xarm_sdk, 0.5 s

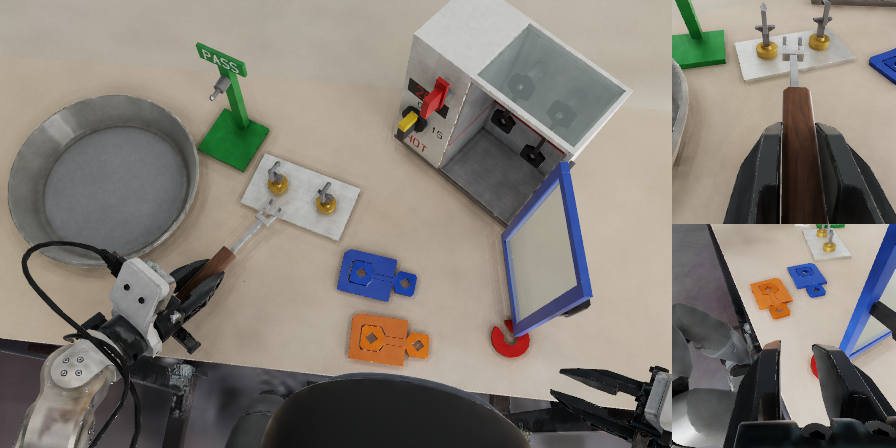R 162 -181 102, 25 87 -42, 96 -28 -1, 20. L 217 208 50, 81 -44 -39, -48 -88 -1, 18. Camera 72 32 681, 34 7 -94, 19 -98 0
right.set_servo_cartesian([161.7, -181.1, 102.3, -178.8, -65.3, 72.9])
right.set_gripper_position(207)
left.set_servo_cartesian([217.2, 207.8, 50.3, -179.0, -67.2, -29.8])
left.set_gripper_position(189)

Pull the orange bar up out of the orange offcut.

right.set_servo_cartesian([161.8, -181.2, 102.3, -178.9, -65.3, 72.9])
right.set_gripper_position(196)
left.set_servo_cartesian([229.9, 117.9, 106.3, -185.5, -65.3, -40.6])
left.set_gripper_position(0)
